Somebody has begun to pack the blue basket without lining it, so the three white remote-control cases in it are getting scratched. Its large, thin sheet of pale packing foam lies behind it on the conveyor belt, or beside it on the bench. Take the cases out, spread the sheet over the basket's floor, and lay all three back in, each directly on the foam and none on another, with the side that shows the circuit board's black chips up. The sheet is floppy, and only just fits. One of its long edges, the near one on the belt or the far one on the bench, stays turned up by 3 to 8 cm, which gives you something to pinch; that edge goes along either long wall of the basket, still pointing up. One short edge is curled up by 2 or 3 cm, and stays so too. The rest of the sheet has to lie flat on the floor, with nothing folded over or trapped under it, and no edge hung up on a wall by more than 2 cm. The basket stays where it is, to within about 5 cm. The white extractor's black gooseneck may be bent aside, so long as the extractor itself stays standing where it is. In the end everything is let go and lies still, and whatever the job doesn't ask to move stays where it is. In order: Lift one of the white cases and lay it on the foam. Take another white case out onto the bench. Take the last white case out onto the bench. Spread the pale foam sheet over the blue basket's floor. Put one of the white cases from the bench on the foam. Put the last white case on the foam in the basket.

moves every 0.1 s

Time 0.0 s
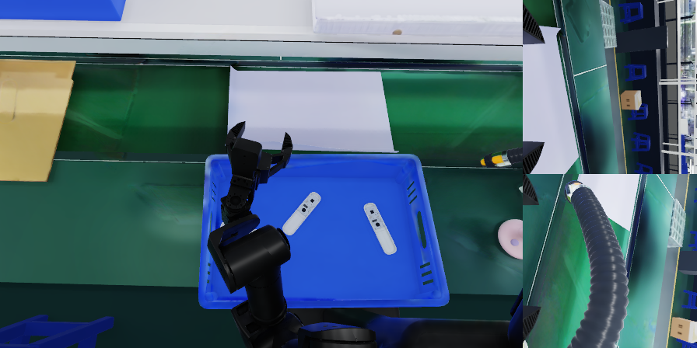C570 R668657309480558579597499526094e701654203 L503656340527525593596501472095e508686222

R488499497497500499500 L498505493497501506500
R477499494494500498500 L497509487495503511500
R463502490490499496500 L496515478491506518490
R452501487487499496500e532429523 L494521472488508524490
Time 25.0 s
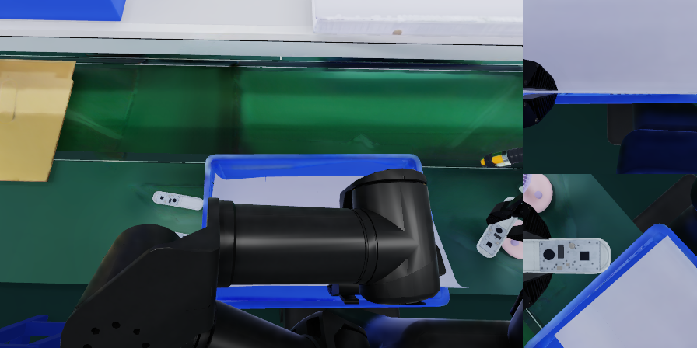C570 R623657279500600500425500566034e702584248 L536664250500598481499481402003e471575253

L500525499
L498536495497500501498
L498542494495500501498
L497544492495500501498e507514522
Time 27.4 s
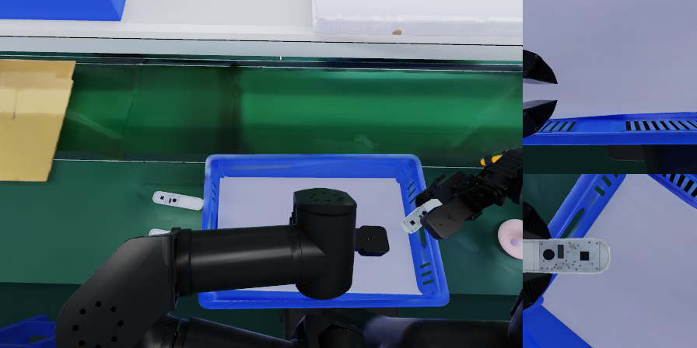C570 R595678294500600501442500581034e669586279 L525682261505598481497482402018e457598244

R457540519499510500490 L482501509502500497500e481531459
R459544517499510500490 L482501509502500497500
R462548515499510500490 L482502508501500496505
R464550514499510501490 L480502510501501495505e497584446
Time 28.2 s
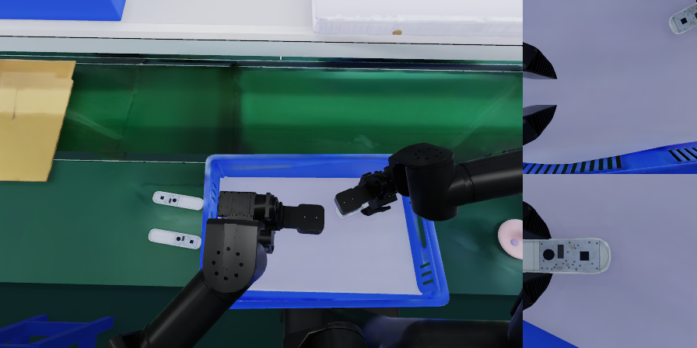C570 R570712305500600500461500592034e639613291 L500682277517598491491493401030e454635207

R499514500500501500515 L434502536505498497511
R499505499500501500515 L436501536505499498508
R499501499500500500512 L435501534504500500512e493481510
R499501499500500500505 L433500533503501502509e490473517
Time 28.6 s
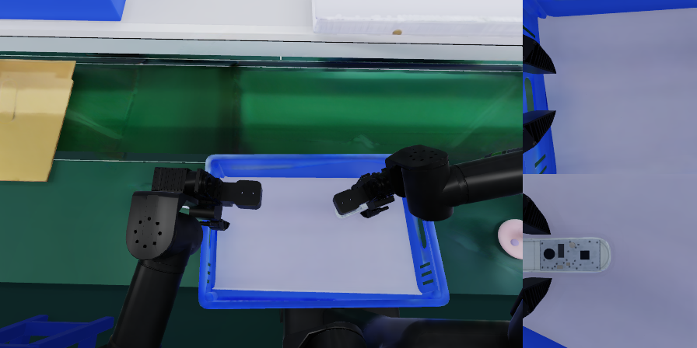C570 R570714306500600500462500593046e638615291 L474683292518598498490500401042e453633208

Re502508500 L432501528501501506512
Re502509500 L433503528501500507508
R499501496 L441515525501501507508
L447525521500501507505
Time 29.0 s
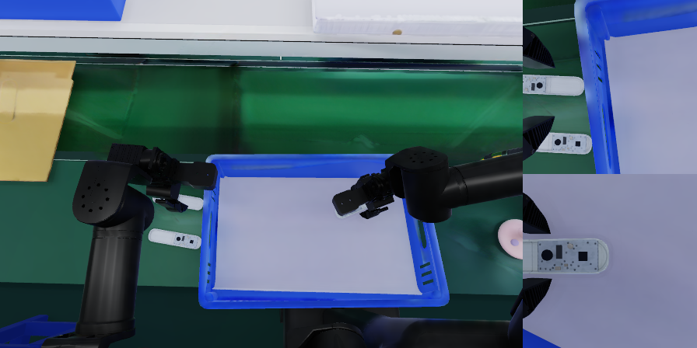C570 R570714305500600500462500593047e638617291 L448686304509600501487502401053e451623219

L459542513499501507500
L468553509499501507500
L481549501498501505500
L489538497498500504500
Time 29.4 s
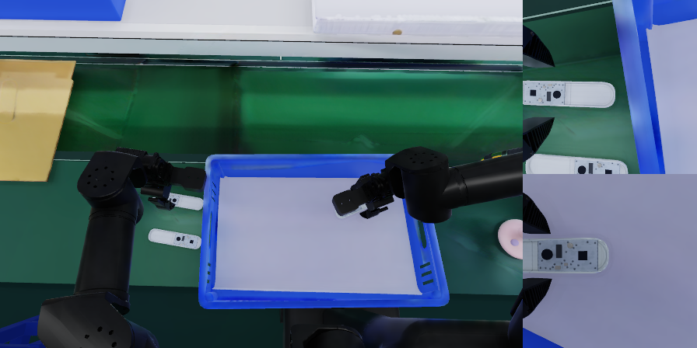C570 R570714305500600500462500593047e638617290 L437704309500600502485502401055e451618228

Re503506500 L495521497
Re503506500 L498507497
hold
hold
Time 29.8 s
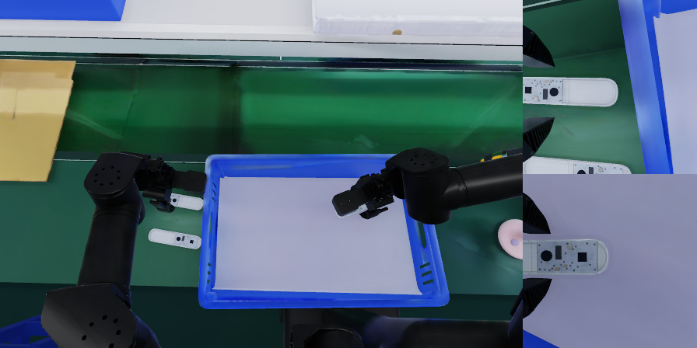C570 R570714305500600500462500593047e639619290 L436707308499600501486501401055e451617230

hold
hold
hold
hold
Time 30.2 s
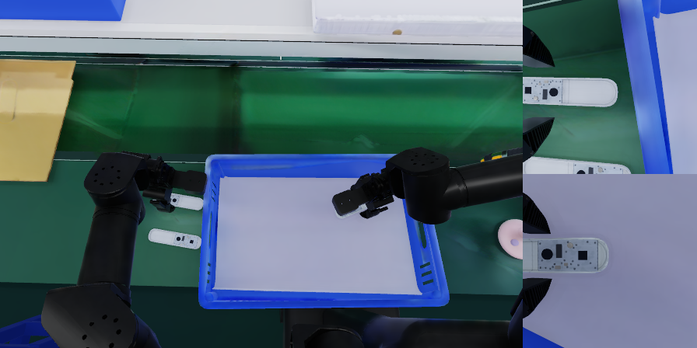C570 R570714305500600500462500593047e639618290 L436707308499600501486501401055e451617231

hold
R501488500 L501512500499501499500
R502476499 L502523500
R509459499 L499526496
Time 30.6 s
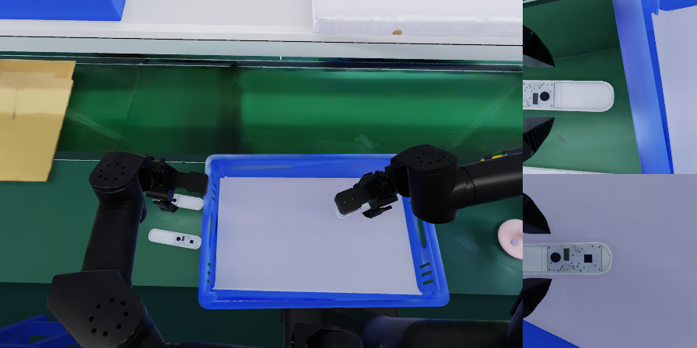C570 R571708304500600499462501593047e641615290 L437713309501600501485501401055e452616234

R516450495 L499524495
R521448495 L499513497499500501469
R523450492 L499504497499500501469
R519461494e521465493 L500500500500500500477
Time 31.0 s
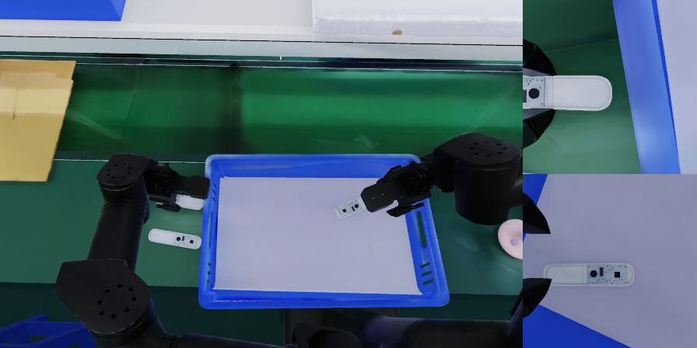C570 R580688301500600499463501593047e651602289 L437717308500600500485500401033e453615237

R513471496e514470493 L500501499500500500491
R507485500 L500501499500500500491
R502495501 L500501499500500500491
hold
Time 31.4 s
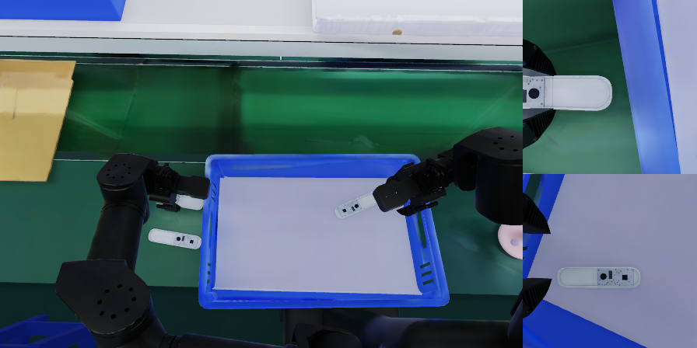C570 R583683300500600500462500593047e654596288 L437717308500600500485500401033e452615236

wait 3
L500487499
L500474499
L500455505502501500490
L501442506502503500490
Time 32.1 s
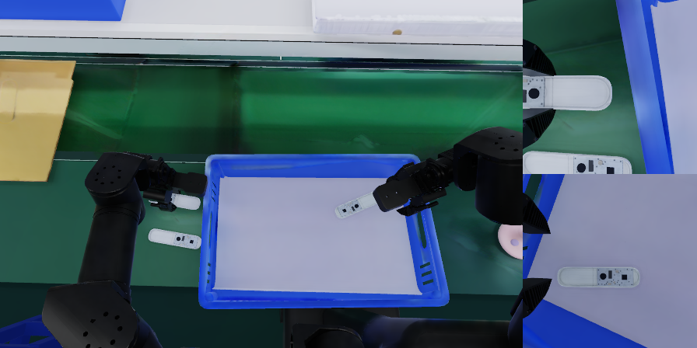C570 R583683300500600500462500593047e654596288 L437705307499600498483498401033e451617230

L505438507503504499490
L508441506503504499490
L521457503502503500490
L534471502502503500490
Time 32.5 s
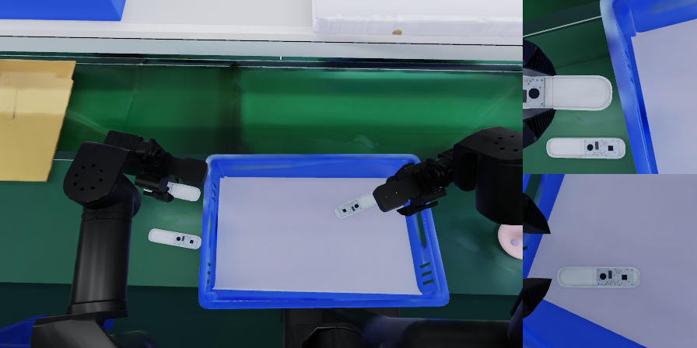C570 R583683300500600500462500593047e654596288 L443685307500600499479499402033e451619225

L551486499501505500490
L561495499501505500490
L567500497500505500490
L568502495500505500490
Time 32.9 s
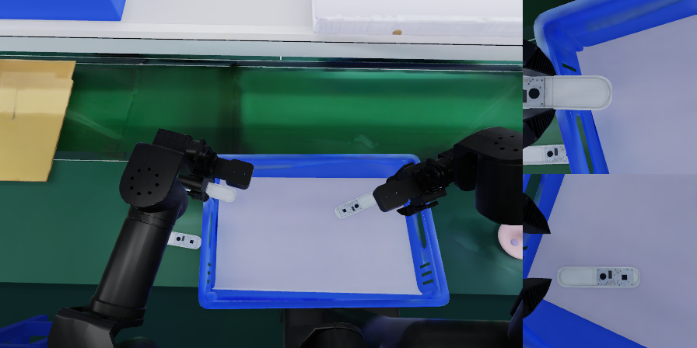C570 R583683300500600500462500593047e654596288 L468683307500600500474500404033e451621223

L564514494500505500490
L560524495500506500490
L551539493499506500490
L543549494499505500490
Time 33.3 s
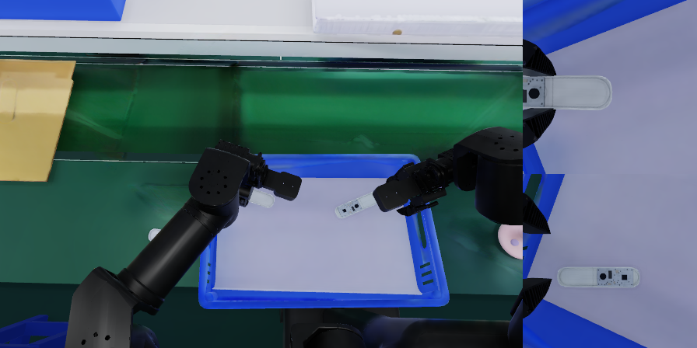C570 R583683300500600500462500593047e654596288 L491695306501600502467502406033e451616230

L534552492497504500490
L528549493498504501490
L515538494
L505528493
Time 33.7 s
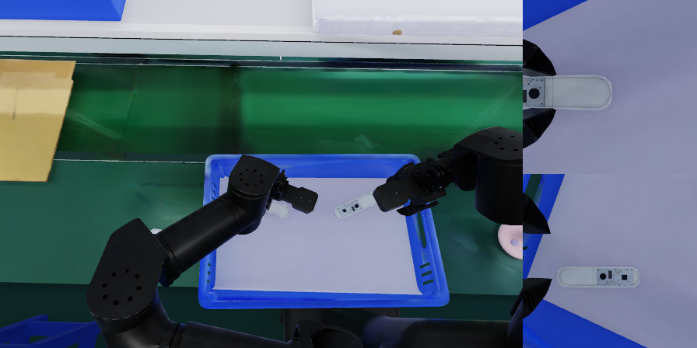C570 R583683300500600500462500593047e654596288 L501712305500600501463501407033e454611242

L500514498499500500515
L499504499499500500515
L500500500500500500512
L500499500500500500505
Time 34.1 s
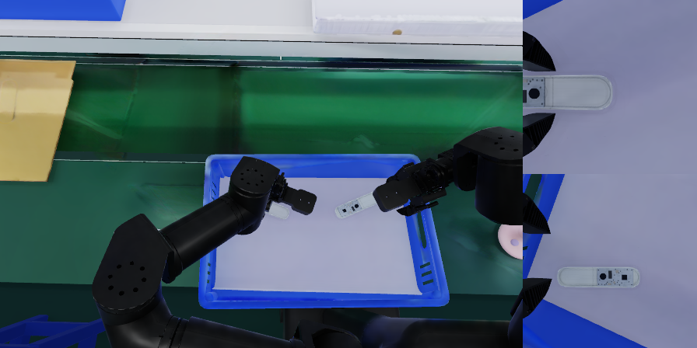C570 R583683300500600500462500593047e654596288 L501715304500600500463500407046e455611244

hold
Le501496503
Le501496503
hold
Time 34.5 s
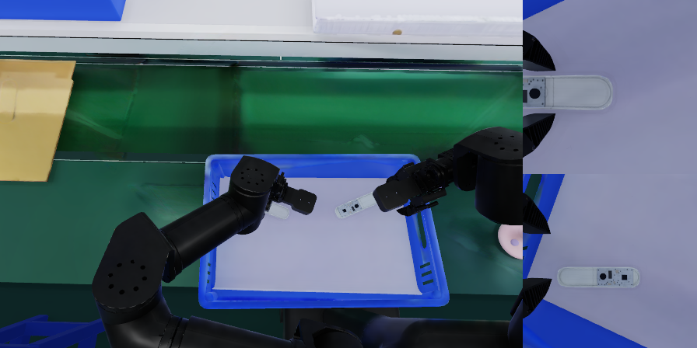C570 R583683300500600500462500593047e654596288 L501715304500600500463500407047e455610244

hold
hold
hold
hold
hold
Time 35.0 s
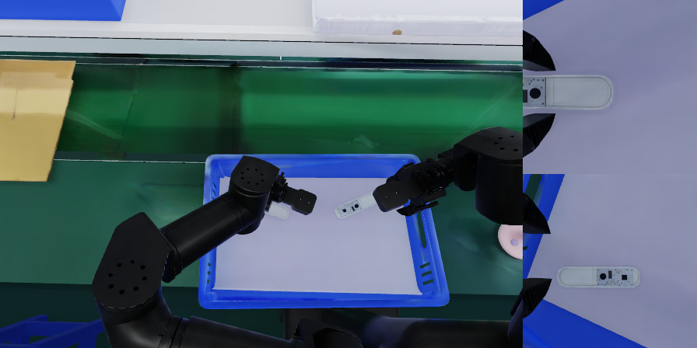C570 R583683300500600500462500593047e654596288 L501715304500600500463500407047e455610244

hold
L498486499
L495472498500499500500
L482457496501497500500
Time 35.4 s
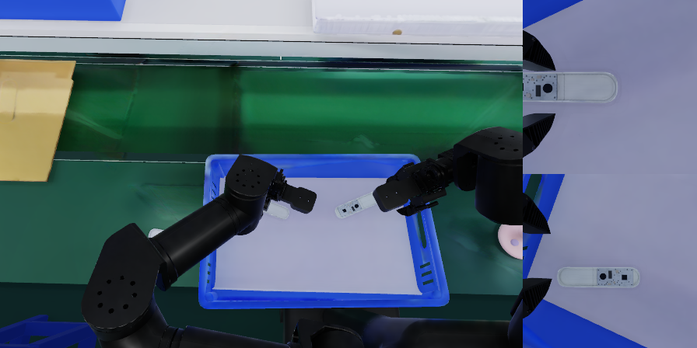C570 R583683300500600500462500593047e654596288 L498707302499600499464499407047e453613238

L470448491501496500500
L462447489502494499505
L458448489503494499505
L448465486503494499505
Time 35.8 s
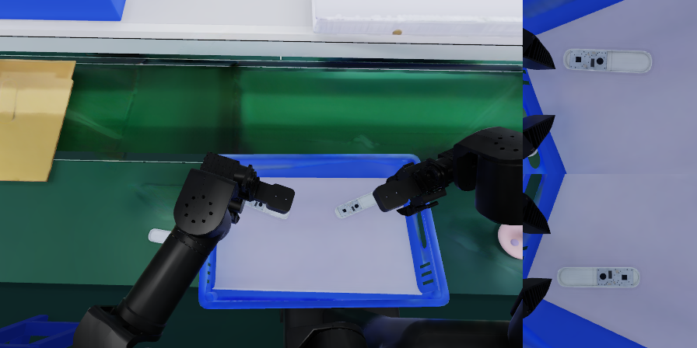C570 R583683300500600500462500593047e654596288 L481687296499600499469499405050e452628216

L438480482502494499500
L433493477501493499500
L432498476501493500500e505502472
L439512477500493500500e503493477
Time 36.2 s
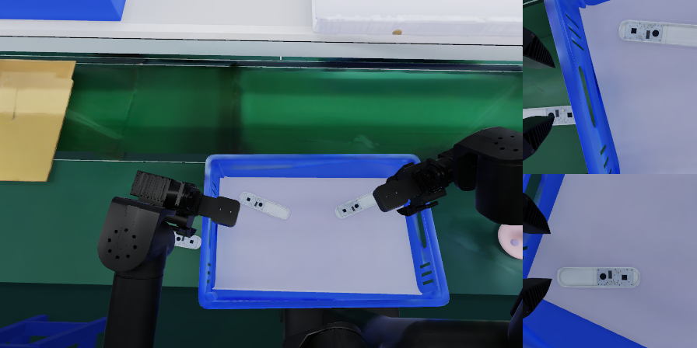C570 R583683300500600500462500593047e654596288 L455684288500600501476501403052e455635204

L445524478499493501500
L458542481499493500500
L468553486499494500500
L481548488498496500500e499493498
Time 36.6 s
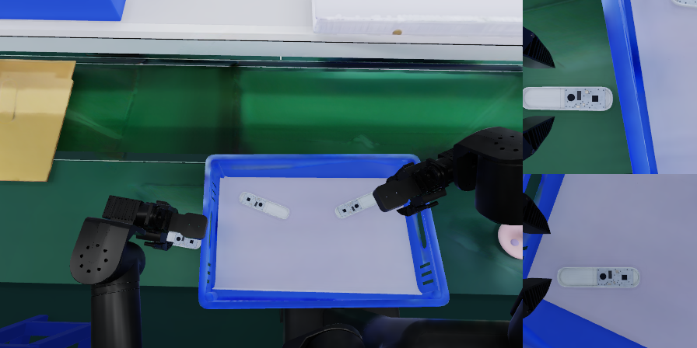C570 R583683300500600500462500593047e654596288 L439701282500600502484501401052e456635200

L489537491e498492501
L495519494
L498507495
hold
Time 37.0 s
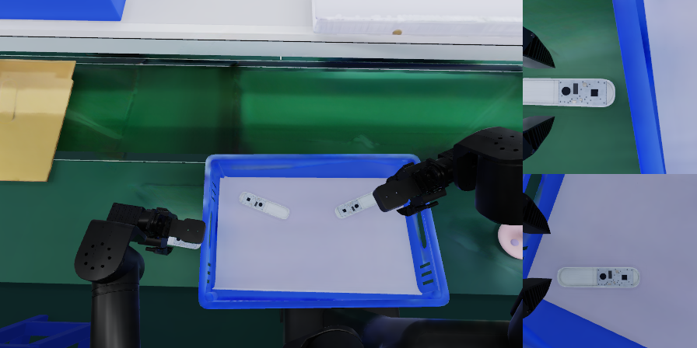C570 R583683300500600500462500593047e654596288 L438708280500600500485500401052e455633200

hold
L499512499
L498523498
L499526497
L499523498
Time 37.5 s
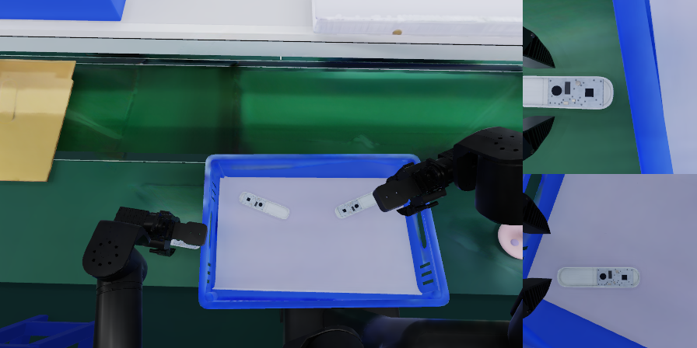C570 R583683300500600500462500593047e654596288 L437716280500600501485500401052e455633201

L499512499499500500472
L499504499499500500472
L500500500500499500478
L500501498500499500491
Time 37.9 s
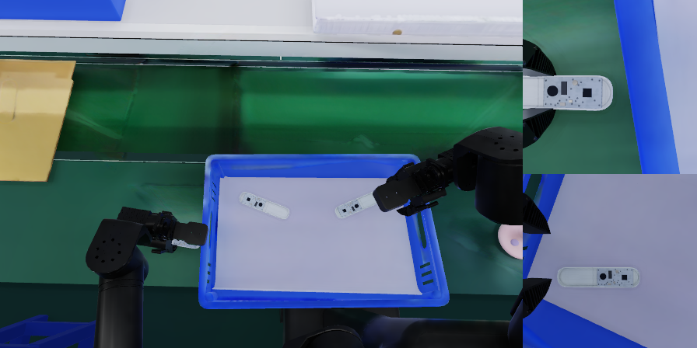C570 R583683300500600500462500593047e654596288 L437718280499600500485500401033e455633202

L500501499500500500491
L500501499500500500491
hold
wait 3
L500487499
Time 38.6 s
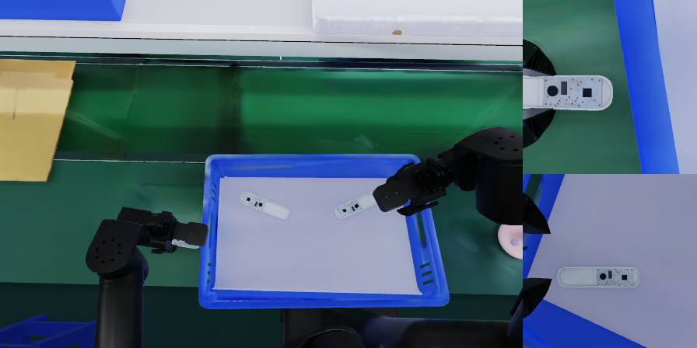C570 R583683300500600500462500593047e654596288 L437717280499600500485500401033e455633202

L500473499
L500452503501503500490
L500440503501506500490
L503439505502506500490
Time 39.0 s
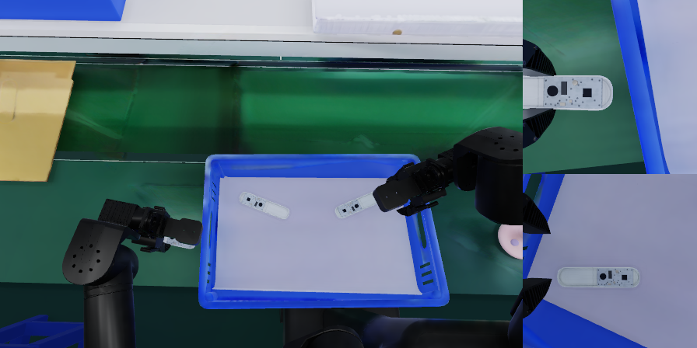C570 R583683300500600500462500593047e654596288 L438698279500600498480498402033e455632199

L507443503502505500490
L523459501502506500490
L537473501502506501490e500487489
L554488498501506500490e501486486
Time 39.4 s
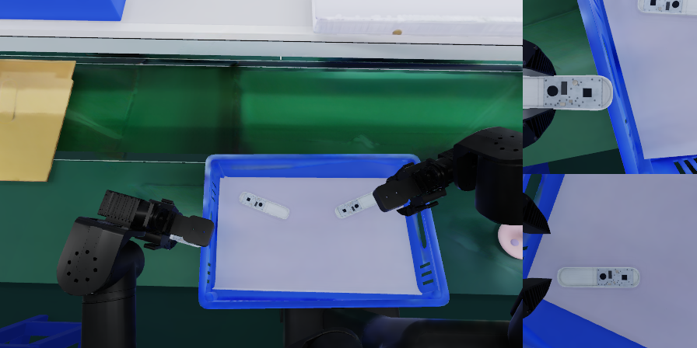C570 R583683300500600500462500593047e654596288 L450683279500600500473500404033e455630196

L563497494500507501490
L569502493500508500490
L570503494500508500490
L567514494500508500490e495487506
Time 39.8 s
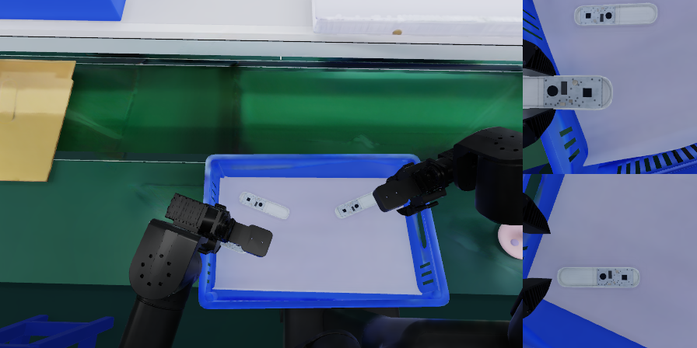C570 R583683300500600500462500593047e654596288 L477685277500600501464501407033e455628195

L564525495500508500490e492483514
L555539492498508500490
L550547492499508500490
L543549492498507500490
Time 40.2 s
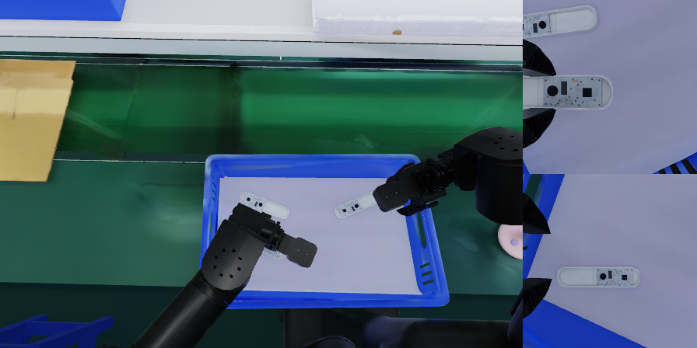C570 R583683300500600500462500593047e654596288 L499701276500600502455501410033e452623204

L538547491498507500490
L522536494498504500490
L510527494
L501514499500500500515
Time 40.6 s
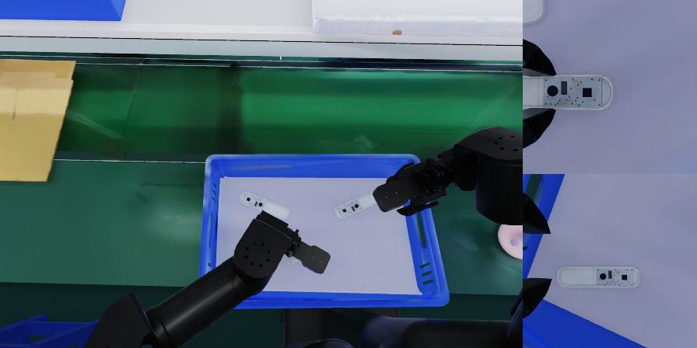C570 R583683300500600500462500593047e654596288 L507714275500600500451500413034e451622217

L500504498500500500515
L500500500500500500512
L500500500500500500505
hold
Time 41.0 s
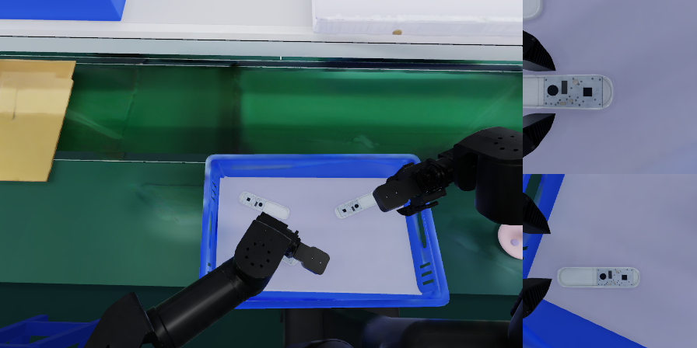C570 R583683300500600500462500593047e654596288 L507715274500600500451500413046e451622216

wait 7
L499488500
L499475500
L492460503
L484450503
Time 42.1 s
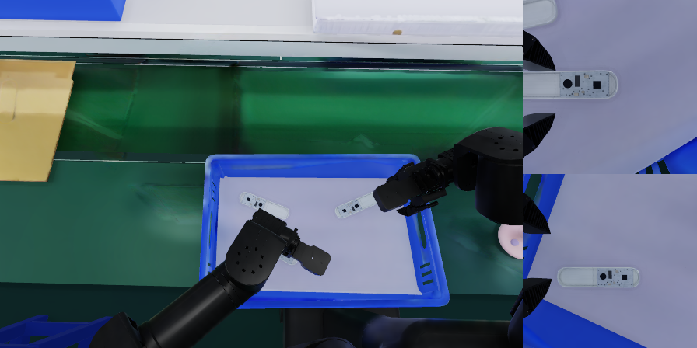C570 R583683300500600500462500593047e654596288 L504703273500600498451498413046e451623209

L477448505
L475450505
L478461505
L483470506
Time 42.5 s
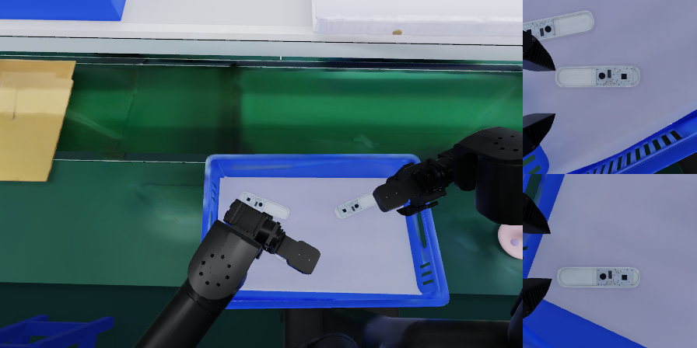C570 R583683300500600500462500593047e654596288 L496685273500600499451499413046e454625199

L491485503
L497495503
hold
hold
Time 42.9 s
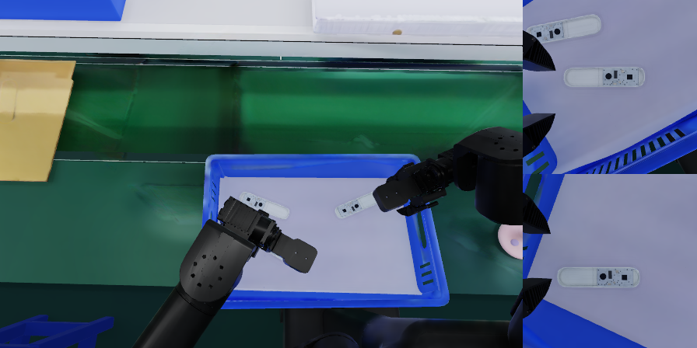C570 R583683300500600500462500593047e654596288 L494683274500600500451500413046e454625198

hold
hold
hold
hold
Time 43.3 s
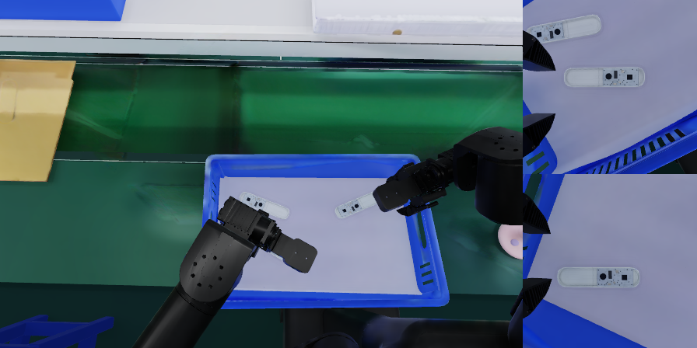C570 R583683300500600500462500593047e654596288 L494683274500600500451500413046e454625198

hold
hold
hold
hold
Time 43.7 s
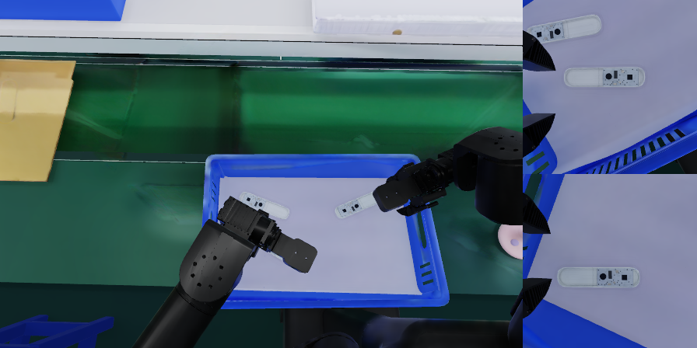C570 R583683300500600500462500593047e654596288 L494683274500600500451500413046e454625198

hold
hold
hold
hold
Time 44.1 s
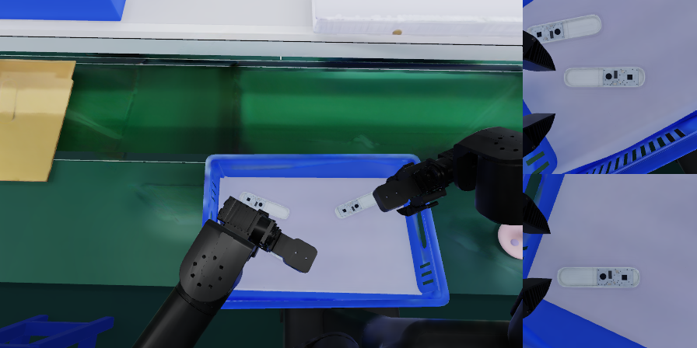C570 R583683300500600500462500593047e654596288 L494683274500600500451500413046e454625198

done
